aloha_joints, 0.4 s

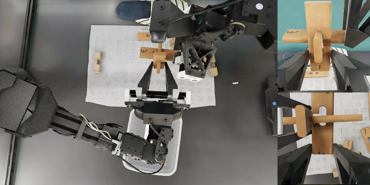R joints -12 -3 5 2 67 -7, 76 -56 245, 3 35 -93, 100 -9 0, 27. L joints -19 38 -12 82 105 -118, 50 -17 219, 100 -3 0, -3 -100 3, 27. Camera -141 14 790, 22 3 -98, 3 -100 -2
[-0.326, 0.656, -0.212, 1.436, 1.831, -2.064, 0.45, -0.205, -0.055, 0.092, 0.043, 1.172, -0.120, 0.45]

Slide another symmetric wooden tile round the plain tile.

[-0.319, 0.669, -0.207, 1.467, 1.796, -2.063, 0.00, -0.207, -0.053, 0.090, 0.041, 1.169, -0.122, 0.00]
